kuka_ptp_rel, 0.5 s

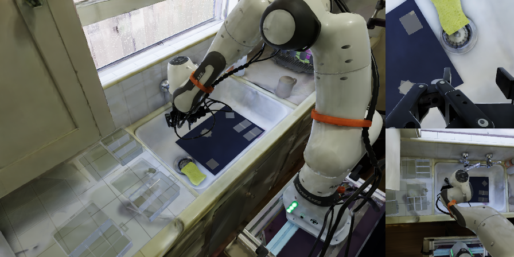R joints -1 26 10 -125 -10 151 44, 544 95 70, -1 0 -100, 46 89 -1, 61. Camera -49 565 868, 51 -46 -73, -67 -74 0

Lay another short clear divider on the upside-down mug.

PTP_REL {A1 -6.31, A2 -0.84, A3 1.25, A4 -3.76, A5 -1.97, A6 2.26, A7 -16.27}
GRIP(60.8)
